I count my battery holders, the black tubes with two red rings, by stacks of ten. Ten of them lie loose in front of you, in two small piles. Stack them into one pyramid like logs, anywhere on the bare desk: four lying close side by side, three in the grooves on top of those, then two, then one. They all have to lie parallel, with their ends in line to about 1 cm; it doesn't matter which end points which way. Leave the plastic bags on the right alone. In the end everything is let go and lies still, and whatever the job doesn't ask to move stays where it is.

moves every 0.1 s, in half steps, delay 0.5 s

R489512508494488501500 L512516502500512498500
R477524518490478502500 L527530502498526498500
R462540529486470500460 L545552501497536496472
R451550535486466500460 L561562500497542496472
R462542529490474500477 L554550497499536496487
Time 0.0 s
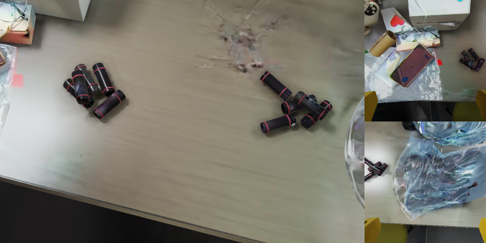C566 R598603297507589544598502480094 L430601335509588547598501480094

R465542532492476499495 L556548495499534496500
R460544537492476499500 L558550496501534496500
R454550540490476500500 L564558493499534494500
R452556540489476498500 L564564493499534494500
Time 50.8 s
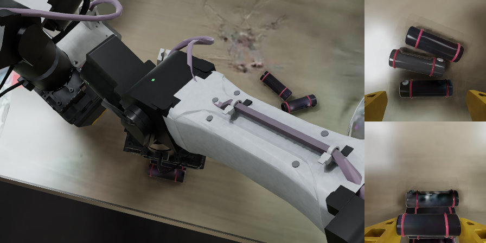C566 R503668314507597524598498479050 L468670334517597519573500431075

R506500509 L500512500
R504498510 L500506498
R503498508
R503498508
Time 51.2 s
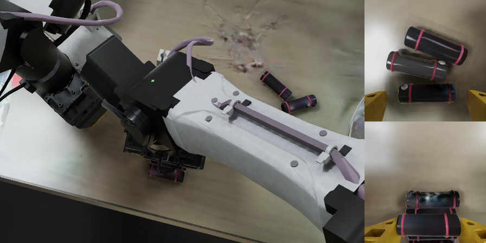C566 R503669314507597524598498479050 L468672335517597519573500431075

R501498508
R499498504
R496496503
R494496503
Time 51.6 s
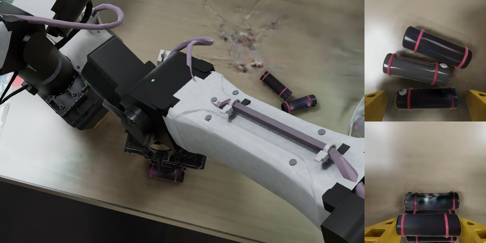C566 R504669314508597523598497479050 L468674335517597518573500431075

R494496503
R494496503
R496496503
R496496501
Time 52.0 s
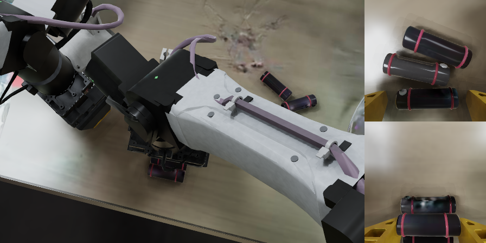C566 R504670315508597523598497480050 L468674335517597518573500431075

R498496500
R498496500
hold
hold
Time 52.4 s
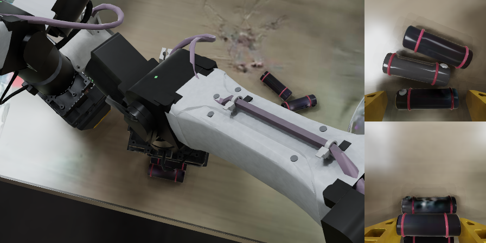C566 R504669315508597523598497480050 L468674335517597518573500432075

hold
R500498500500500502534 L500500500500500502469
R500498500500500502534 L500500500500500502469
R500498500500500502520 L500500502500500500485
L498500502502500500493
L500500502502500502493
L500500500500500502493
R498492502 L501494504
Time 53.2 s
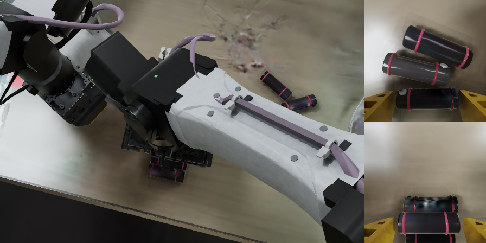C566 R504669315507597523598498480083 L468674335517597518573500432050

R497488505 L503490508
R497474505 L504474510
R495462505 L506462511
R502446498 L506438511
R505430495 L504418510508500497490
R529440505500492502500 L513418506511492494490
R548446520501486506500 L526424508515486493504
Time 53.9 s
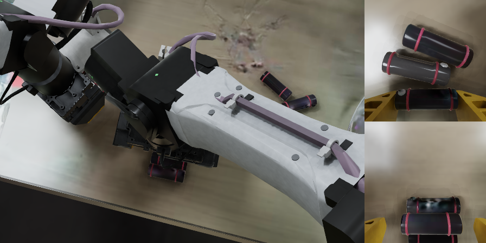C566 R503668316506597524598499480083 L468674334516597517574499432050

R572460529499482504482 L535442500513482494500
R585478524494480501482 L539456489510482496490
R582490519494478499491 L540458485510480496490
R552494508494480501500 L530460495509484494504
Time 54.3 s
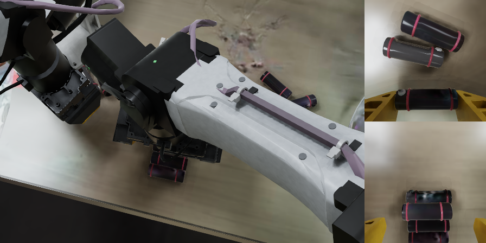C566 R504664315508597521598496480083 L466669332514598512574498433050

R550490508496480501500 L537458492511484494500
R557488511496478503500 L544458486509484494490
R574488518496480501500 L557458474509484494490
R561488512496482501500 L546460484511484494504
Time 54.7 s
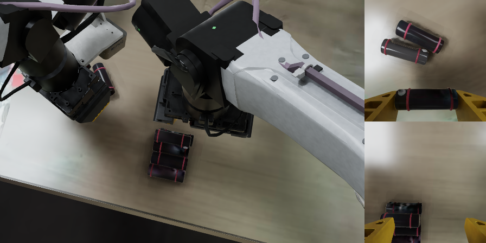C566 R518658322505598520599498485066 L471664329513598515579499438050

R557488511496480501500 L551462479511480494500
R559488510494478501500 L558462472509478494490
R567488513494478501500 L569462464509478494490
R567488511494478501500 L571468464509476494504
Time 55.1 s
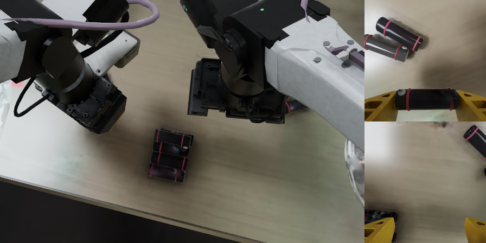C566 R528658325503598517600498492066 L477662324512598516582500443050

R555486511494476501500 L571478462507474495500
R540486509494476503500 L561484465506474497490
R528484511494474503500 L556488468506472497490
R520490509494474503500 L552488473506472497504
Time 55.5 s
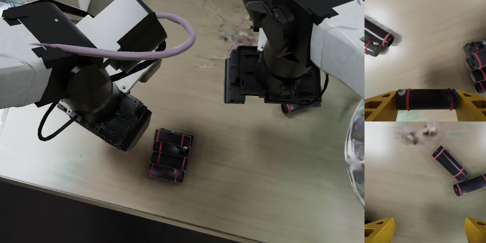C566 R538658329502599516600498498066 L484660318511598518585501447050

R511498506494478501500 L542488483506476497500
R506516501490476500500 L530496495506476497490
R504528499488476500500 L519504505506474497490
R502534498486476500500 L516510510506474497504
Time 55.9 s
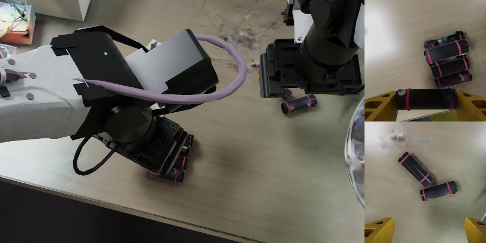C566 R549657331501599513600498506066 L495659310510597520589501454050

R499532496486476500500 L514510514506476497500
R495526497490480500500 L514506514506482497490
R493522497492484499500 L513504514506486497490
R493520497492488501500 L513502516508488497504
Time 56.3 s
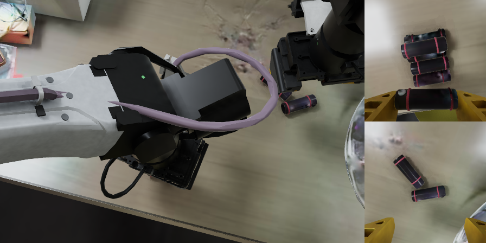C566 R552656333500599512599498516066 L500660306507597521593501464050

R495522497492488501500 L513502516506490497500
R495522497492490501500 L511504516506492497490
R495518497492492501500 L511500514506494497490
R495514497494496501500 L508494513506496497490
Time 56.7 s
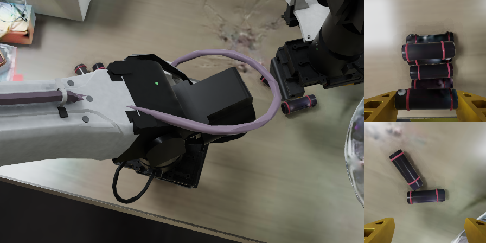C566 R552660333500600507596498526066 L501664307504598522597502475050

R495512497 L506492509
R495510497 L506492509
R495510497 L506492509
R495510497 L506492509
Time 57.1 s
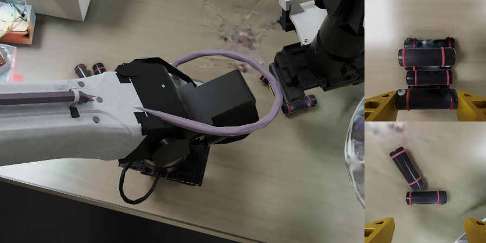C566 R552661333500600505595498531066 L502666308504597523598501479050

R496508499 L507494507
R496506499 L507494505
L505494505
L505496503
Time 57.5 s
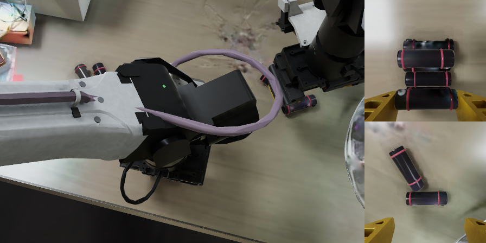C566 R552662333500600505595499532066 L502666308504597523598501480050

L504498501
hold
hold
hold
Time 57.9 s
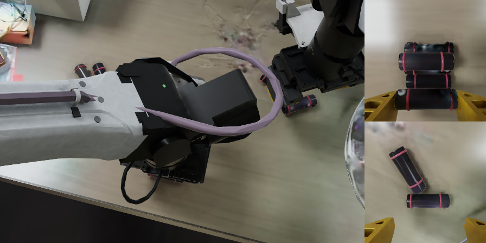C566 R552663333499600503595500532066 L502665309504597525598501481050

hold
R500510498 L500506500
R501518496 L500512500
R503528491 L498518500
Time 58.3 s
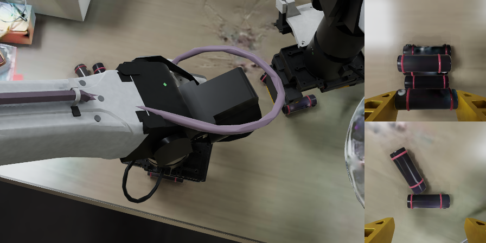C566 R552663333499600504595500532066 L503665309504597525598501481050

R502536489 L492520499498498502490
R504540485 L489522498
R504540487 L487522496497498505490
R502530488 L483520497497500507490
R504530487 L483518497497500507490
R502528489 L484516499497500505490
